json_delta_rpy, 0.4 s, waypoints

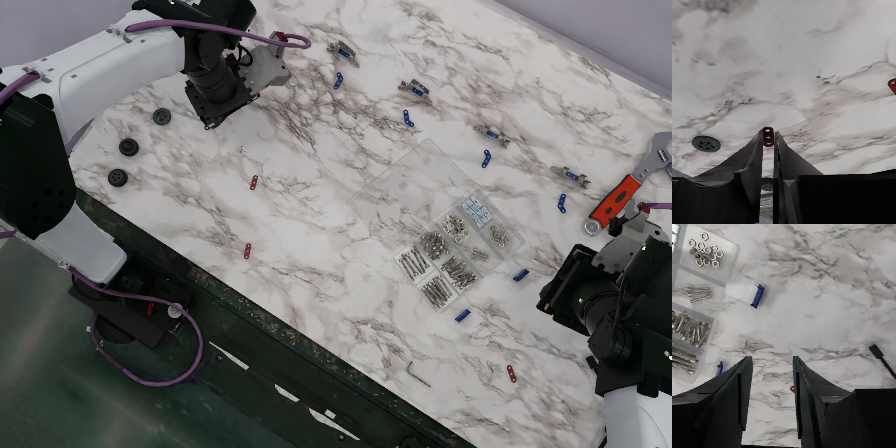R 330 -273 124, 46 5 -89, 10 -100 0, 30. L 311 334 56, 6 0 -100, -50 -87 -3, 8. Camera 149 -12 770, 15 10 -98, 52 -85 -1

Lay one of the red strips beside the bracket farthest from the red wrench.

{"right": {"position": {"x": 0.1, "y": 0.1, "z": 0.1}}, "left": {"position": {"x": 154.1, "y": -72.9, "z": 15.0}, "rotation": {"roll": -10.7, "pitch": -16.3, "yaw": 26.1}, "grip": 0.00}}
